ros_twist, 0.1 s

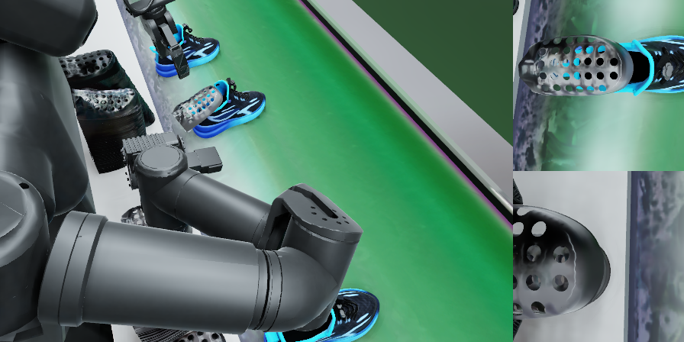R 105 16 83, -16 9 -98, 1 -100 -9, 86. L 258 322 220, 12 -9 -99, 17 -98 11, 108. Camera 153 -413 793, 23 54 -81, 92 -40 0

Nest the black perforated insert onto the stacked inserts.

right_twist: {linear: {x: -0.043, y: 0.002, z: -0.042}, angular: {x: -0.16, y: 0.07, z: -0.02}}
right_gripper: {position: 0.060}
left_twist: {linear: {x: -0.001, y: 0.020, z: -0.035}, angular: {x: 0.14, y: 0.01, z: 0.00}}
left_gripper: {position: 0.108}
